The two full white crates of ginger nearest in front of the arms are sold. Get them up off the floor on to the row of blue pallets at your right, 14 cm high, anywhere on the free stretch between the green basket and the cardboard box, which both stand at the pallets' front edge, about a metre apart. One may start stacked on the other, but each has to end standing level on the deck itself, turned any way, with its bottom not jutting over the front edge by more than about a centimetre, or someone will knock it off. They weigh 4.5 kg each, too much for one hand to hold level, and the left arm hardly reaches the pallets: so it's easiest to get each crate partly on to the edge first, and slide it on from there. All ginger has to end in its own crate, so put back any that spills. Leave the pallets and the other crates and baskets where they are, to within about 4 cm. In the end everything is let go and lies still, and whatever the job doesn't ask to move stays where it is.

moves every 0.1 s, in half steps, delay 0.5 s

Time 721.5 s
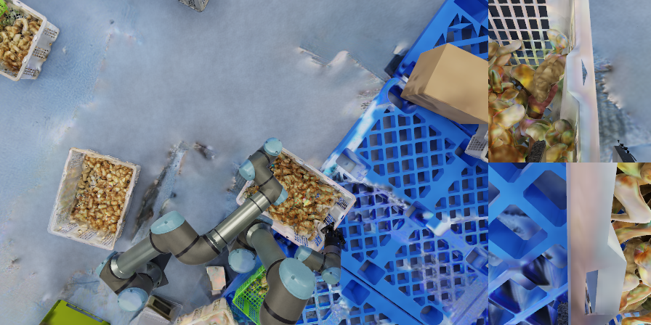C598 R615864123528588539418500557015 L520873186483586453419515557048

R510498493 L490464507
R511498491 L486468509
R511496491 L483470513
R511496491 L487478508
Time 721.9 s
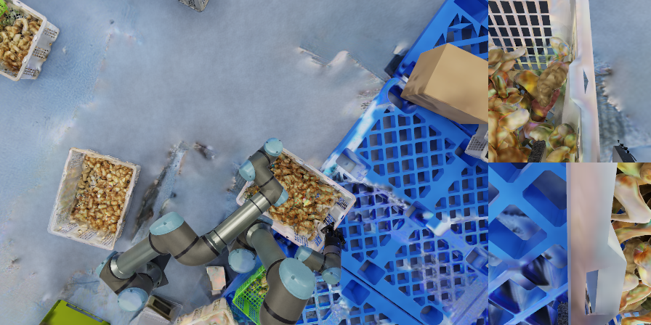C598 R615864123527588540418500557015 L520869186483586452419515557048

R511496491 L486480509
R513496489 L483478510
R511496491 L485482511
R513496489498502496490 L483482510
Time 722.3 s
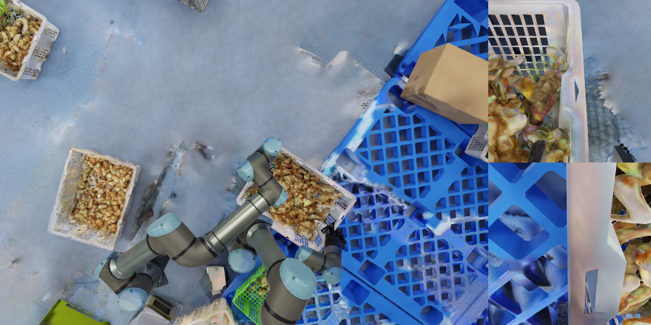C598 R616864123528588539418501557015 L518864187483586453419515557048

R511498491 L482482511
R514498488 L477480515
R513498489 L475480517
R513496489498500496490 L474482515
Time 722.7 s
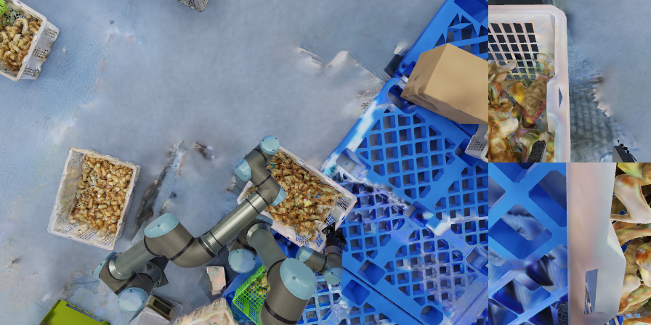C598 R617864122528588539418501557015 L515861189483586453419515557048

R513496489 L474482515
R513496489496500495490 L475486514
R514496488 L477486515
R515496489 L475488514
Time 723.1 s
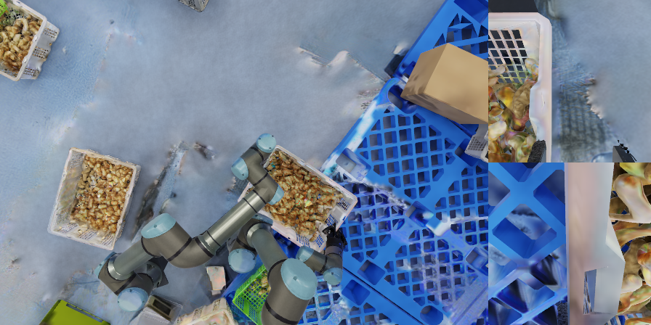C598 R618864122529588538418502558015 L512859190483586453419515557048

R514496491 L475488514
R514498491497502498490 L475490514
R513498489 L477490515
R514498491 L474490515
